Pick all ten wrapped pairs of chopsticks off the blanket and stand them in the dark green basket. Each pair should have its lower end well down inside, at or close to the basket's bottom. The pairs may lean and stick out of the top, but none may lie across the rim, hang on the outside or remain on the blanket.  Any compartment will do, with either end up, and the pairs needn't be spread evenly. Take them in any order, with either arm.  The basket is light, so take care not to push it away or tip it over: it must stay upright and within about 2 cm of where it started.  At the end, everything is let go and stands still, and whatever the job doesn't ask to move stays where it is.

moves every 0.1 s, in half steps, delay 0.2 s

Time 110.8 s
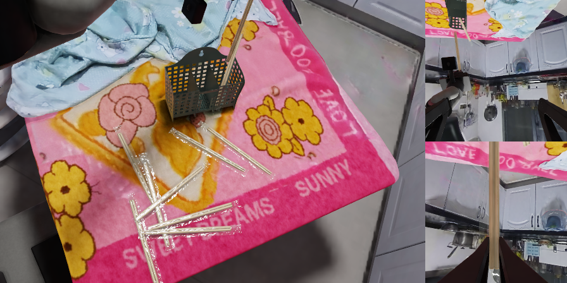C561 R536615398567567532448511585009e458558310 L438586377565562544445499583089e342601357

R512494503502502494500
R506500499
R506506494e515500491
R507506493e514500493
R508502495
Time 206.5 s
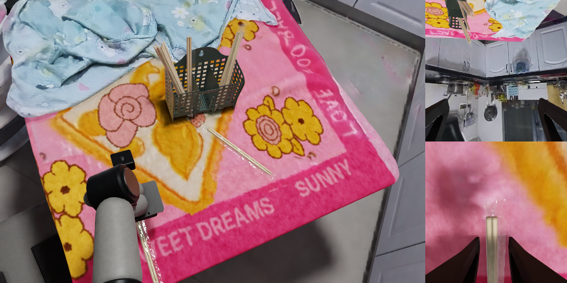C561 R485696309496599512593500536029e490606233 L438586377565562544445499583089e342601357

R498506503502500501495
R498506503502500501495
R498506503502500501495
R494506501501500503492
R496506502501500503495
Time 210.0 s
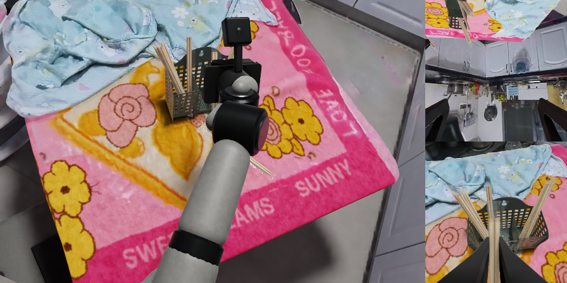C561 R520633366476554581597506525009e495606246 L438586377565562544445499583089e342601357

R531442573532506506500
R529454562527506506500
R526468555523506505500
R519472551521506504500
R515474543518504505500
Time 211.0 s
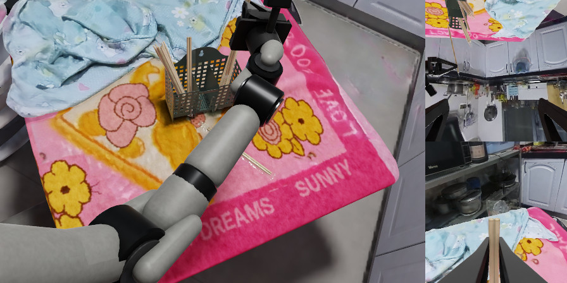C561 R534618394481513597598512518009e490609273 L438586377565562544445499583089e342601357

R506490516507502500500
R508492513
R507492512506502499500
R506484513507502500500
R506484513507502500500
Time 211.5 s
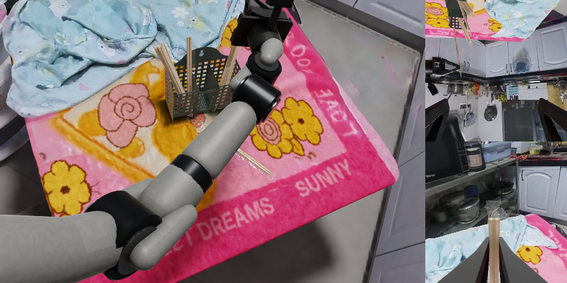C561 R535618397483508598598512516009e488609277 L438586377565562544445499583089e342601357

R505490508
R502488504
R503488502
R503488502
R502488501
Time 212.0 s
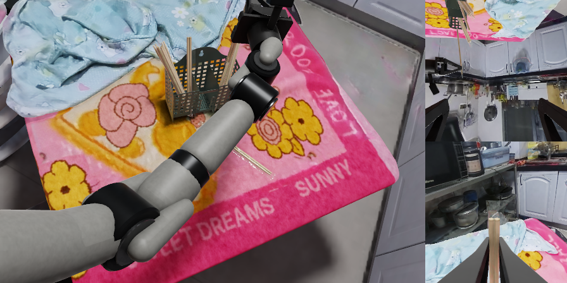C561 R536617399484504599598513515009e487609280 L438586377565562544445499583089e342601357

R504488500
R504490500
R503490499
R504488500
R504490500
R504490500
R504488500
R504488500
R504488500
R502518497493500496509
R500550493484498495500
R497544493485498497500
R497550491493500500500
R498556492
R497574491
R493584488
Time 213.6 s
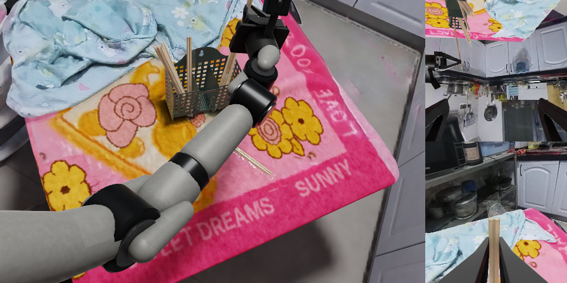C561 R536626398484510598598511515010e487609279 L438586377565562544445499583089e342601357

R497570491503500499500
R495544497
R491534499
R494522501
R497518501
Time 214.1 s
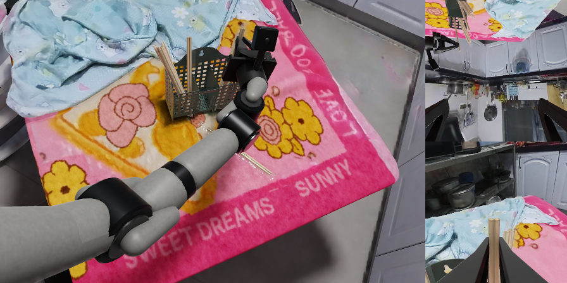C561 R535644395485510598598512514010e484611282 L438586377565562544445499583089e342601357

R497512501
R500496504504498498520
R500494504501498498520
R497494505500498500513
R500488504
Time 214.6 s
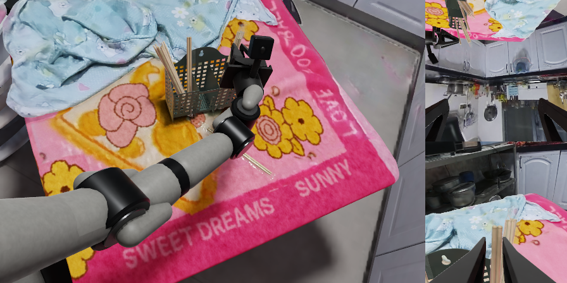C561 R535648394485509598598512514022e483610285 L438586377565562544445499583089e342601357

R505490503
R505490503
R501492503e499504497
R502466489499498494512e516514453
R506440473495496492512
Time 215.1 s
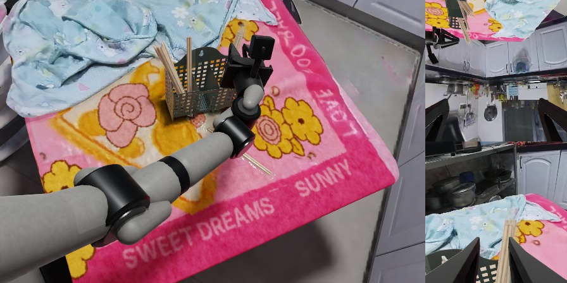C561 R535648394484509598598512515029e484610285 L438586377565562544445499583089e342601357

R519466460488490482507
R528496461481486474500
R511506472478480471500
R506492476479480470500
R504494476480480468500
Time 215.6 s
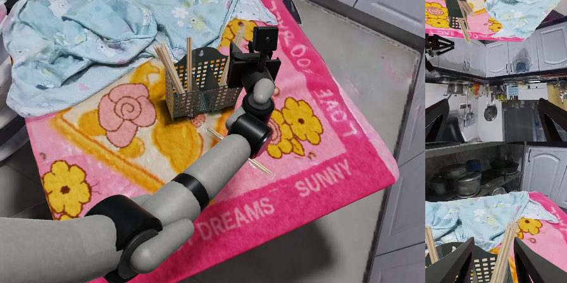C561 R535642389477520595597502524039e489609276 L438586377565562544445499583089e342601357

R506504473480480468500
R507516471479480470500
R507518471476480470500
R505522470476480470500
R506522473476480470500
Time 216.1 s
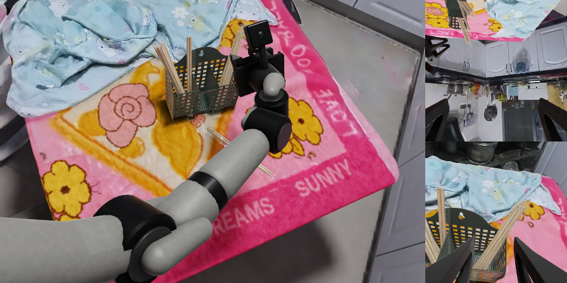C561 R535644383468543585589484542039e493602274 L438586377565562544445499583089e342601357

R507528471476482470500
R504528472478482471500
R504530472478480471500
R510532470476480470500
R509532472477480473500
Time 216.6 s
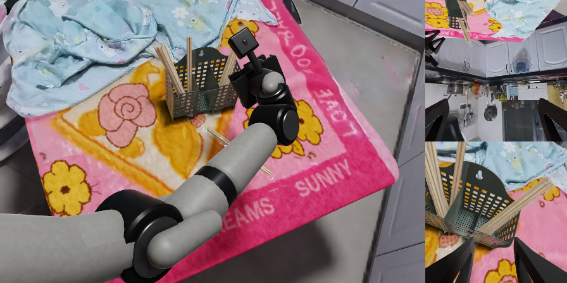C561 R535652376469566568576474560039e494597274 L438586377565562544445499583089e342601357

R500530478477480473500
R501530479478480471500e497494508
R505532477478480471500
R505532477479480474500
R501534479477478473500
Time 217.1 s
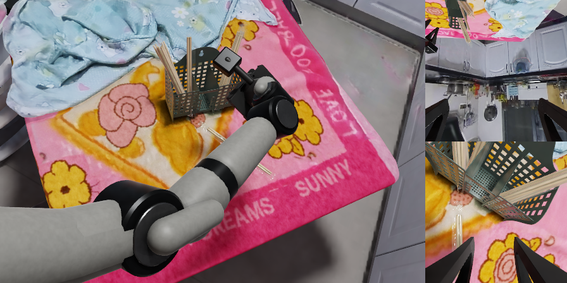C561 R536661369476584549559472576039e494594276 L438586377565562544445499583089e342601357

R503534481477478473500
R506532483477480473500
R506532483477480473500
R503532485477480473500
R503532488479480474500
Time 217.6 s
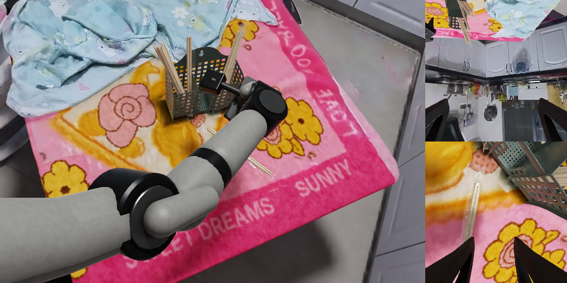C561 R538672361492596525537479591039e492593280 L438586377565562544445499583089e342601357

R505528492480482475500
R502516497488488485500
R500514500490488486500
R500518496488488485500
R498522496490490486500
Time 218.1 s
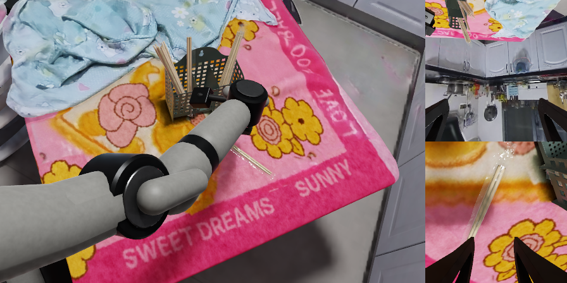C561 R539679358508599509521489597039e490593285 L438586377565562544445499583089e342601357

R496518500492492490500
R500510500495496492500
R500508500494496494500
R503506499495496492500
R499508502495496492500e496510502
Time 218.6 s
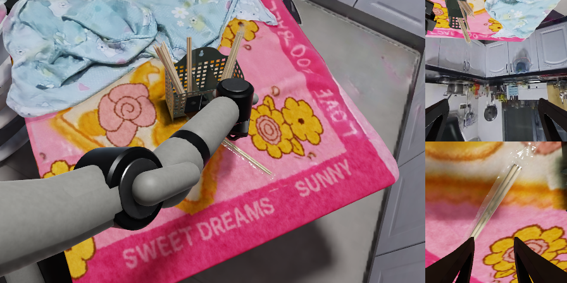C561 R539683357516599503513495599039e488594287 L438586377565562544445499583089e342601357

R500510500495494492500
R503508499494494491500
R503504499
R500500504
hold
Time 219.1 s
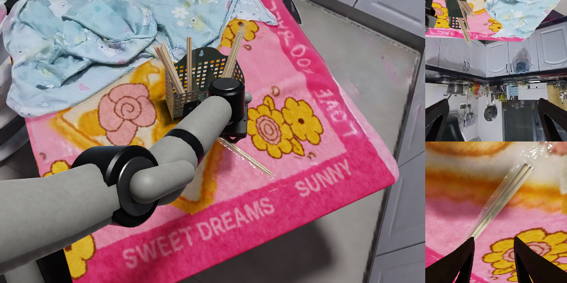C561 R539685356523597498508500600039e487596288 L438586377565562544445499583089e342601357

hold
hold
R496518500
R488538500
R486544500
R487538501
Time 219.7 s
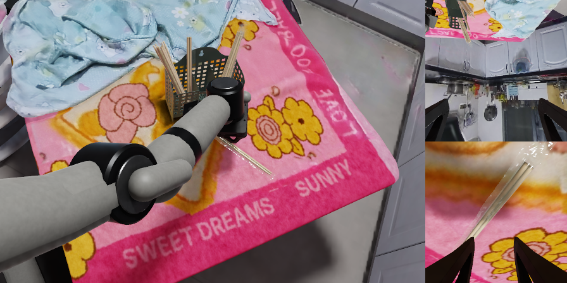C561 R540687356524597498508500600039e486597289 L438586377565562544445499583089e342601357

R492522505
R491516506
R495508508
R500506507
R500506504
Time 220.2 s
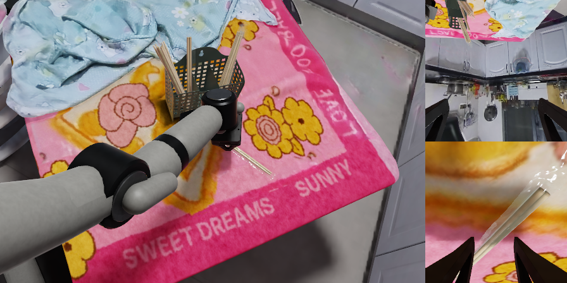C561 R538694355523597497508501600039e484603290 L438586377565562544445499583089e342601357

R497506505
R497502505502500501495
R498498506503500499495
R500498504502500501492
R502496504502500501492
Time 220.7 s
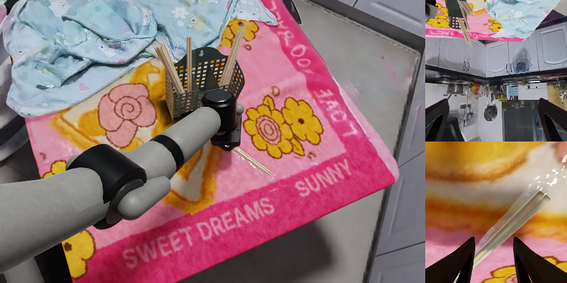C561 R538696356523597498508501600037e482606291 L438586377565562544445499583089e342601357

R504498500501500498492
R499500502501500498492
R503496502501502498492
R506498499500502500493
R507498497
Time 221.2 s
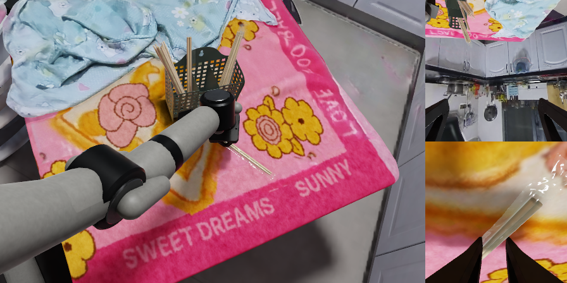C561 R537696357523597499508500600022e482606291 L438586377565562544445499583089e342601357

hold
R496500502
R496498502
R501498503
R507500497
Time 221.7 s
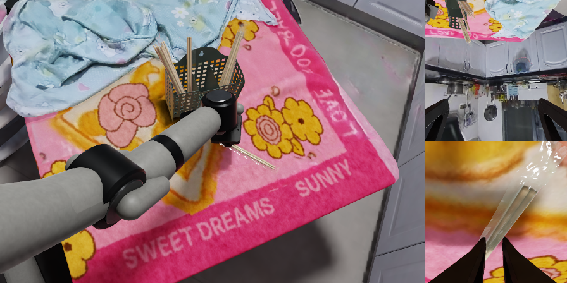C561 R538696357523597498508500600017e482606291 L438586377565562544445499583089e342601357

R504498498
hold
R501496503
R507498497
R507498497501502498495
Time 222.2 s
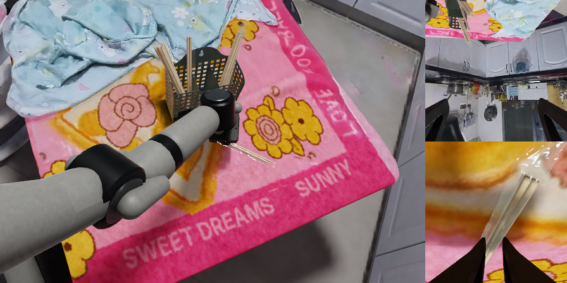C561 R537696357522597499507500600017e482606291 L438586377565562544445499583089e342601357

R506498499501500498495
R507498497500502500493
R507498497500502500494
R503498499500500500495
R498500503500498500495
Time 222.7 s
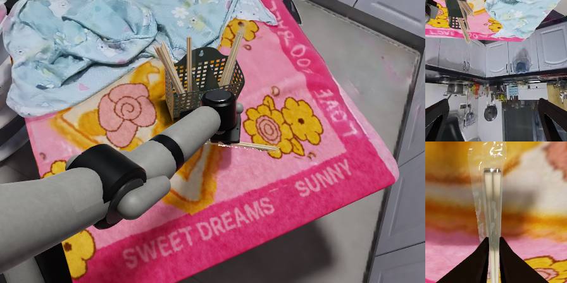C561 R538696357523597499508499600010e482606291 L438586377565562544445499583089e342601357

R498498503500498500495
R498500503500500500506
R499472502
R499446502
R517428496507510507500e538450463
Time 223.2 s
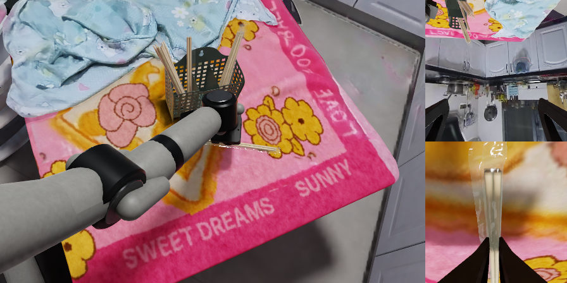C561 R537696357522597498508500600009e483605290 L438586377565562544445499583089e342601357

R545416496514520511500e541486441
R532432495519522519500
R510448495517524525500
R510436511518524524500
R510428521520524520500
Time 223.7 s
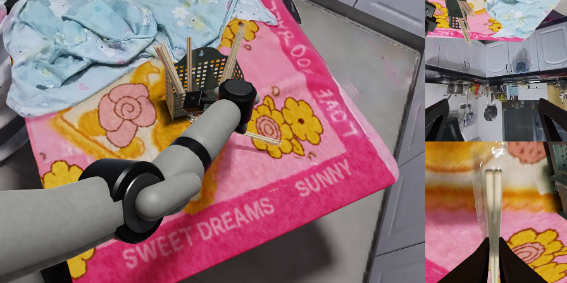C561 R537681358508599507518491598009e489597284 L438586377565562544445499583089e342601357

R509428527522524521500
R506432523521526523500
R509434523519528522500
R504434527519526522500
R501432532521524523500
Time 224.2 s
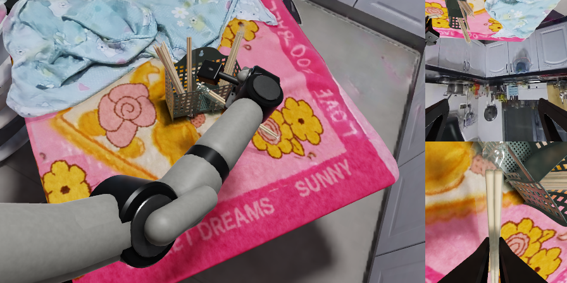C561 R537667364492597523539482590009e493595278 L438586377565562544445499583089e342601357

R504432531521526523500
R504436531518526524500
R499440531518526524500e499512497
R497440534520526525500e498516499
R491440539521524526500
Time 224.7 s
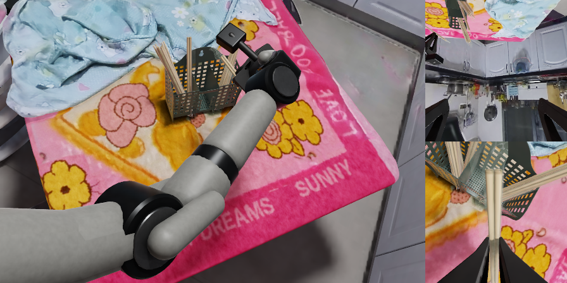C561 R538650372480588544564478573009e494595276 L438586377565562544445499583089e342601357

R494450534519524526500
R493448536519524526500
R494446539520524525500
R493448541520524525500
R494458539521524526500
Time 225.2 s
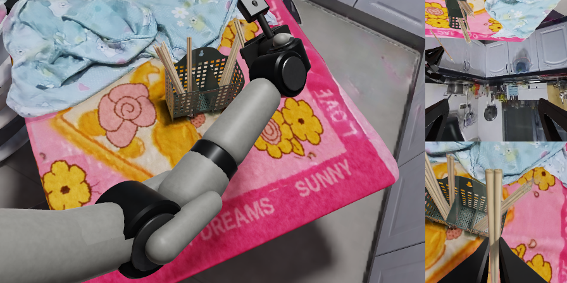C561 R537638379474575561581482556009e494597276 L438586377565562544445499583089e342601357

R492462538520524527500
R492472535519524526500
R492474538519524526500
R491484532518522524500
R491494525514516519500
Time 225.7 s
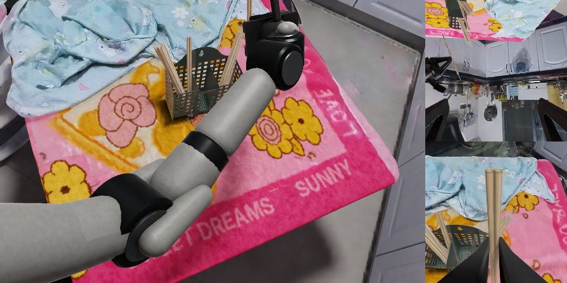C561 R537627388475558578594493535009e491600279 L438586377565562544445499583089e342601357

R492500519511512517500
R496498514508510513500
R497500512507508512500
R495502511507508512500
R498500511507510512500
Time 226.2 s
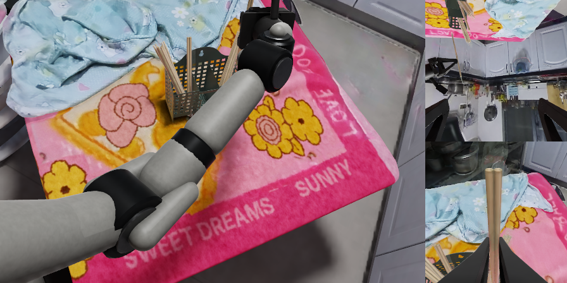C561 R536625394479545587598504521009e488605283 L438586377565562544445499583089e342601357

R495504511507508512500
R497500508505506508500
R497496505
R497496501
R497496501
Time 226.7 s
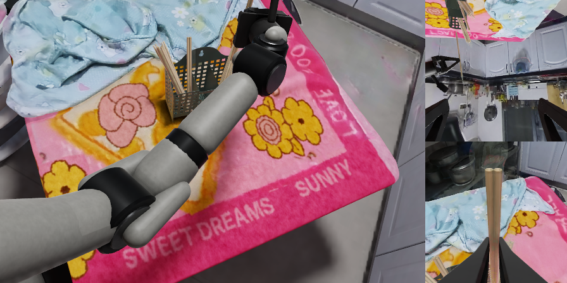C561 R536626396482540590598510515009e486608284 L438586377565562544445499583089e342601357

hold
hold
hold
R498528496496498500509
R497558493492498497500
R499552494492498497500
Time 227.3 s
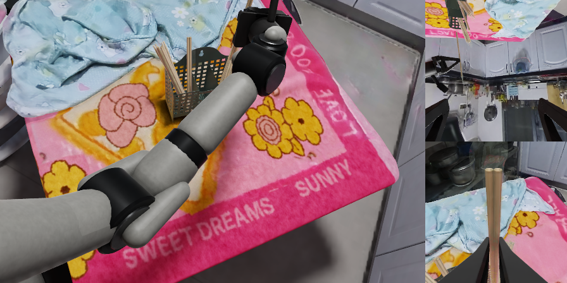C561 R535626396482539590598511515009e485608284 L438586377565562544445499583089e342601357

R497554493
R497560493
R497572491
R494584487
R493576488500500500500
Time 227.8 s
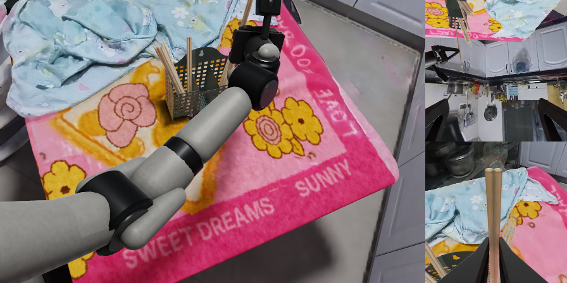C561 R535640395482542589598510516010e485610284 L438586377565562544445499583089e342601357

R497546493
R499534494
R501526498
R500520500
R500514500
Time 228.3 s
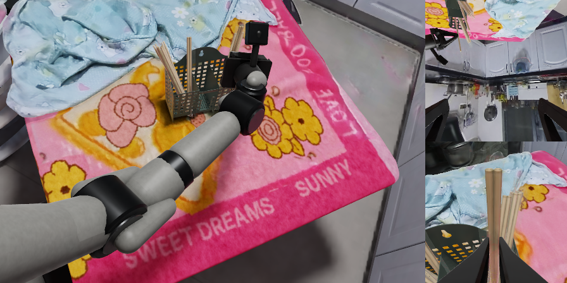C561 R534655392481542589598511516010e483613284 L438586377565562544445499583089e342601357

R503502502502500497520
R502500501501500498520
R502498501501500498513
R502496501
hold
